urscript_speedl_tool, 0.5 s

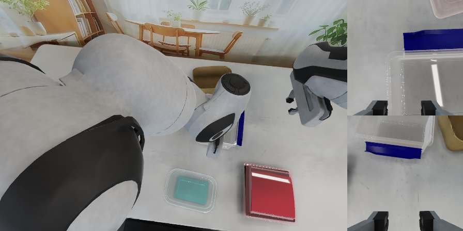R 394 615 391, -26 97 1, 8 1 100, 32. L 147 682 315, 1 100 1, 26 -1 96, 34. Camera 768, 1 87 49, 100 -1 0

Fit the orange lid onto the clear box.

speedl(in_tool([0.114, -0.018, 0.044, -0.11, 0.00, 0.38]), a=5) # right
rq_move(142) # right
speedl(in_tool([0.078, 0.051, -0.001, 0.01, -0.07, 0.35]), a=5) # left
rq_move(140) # left
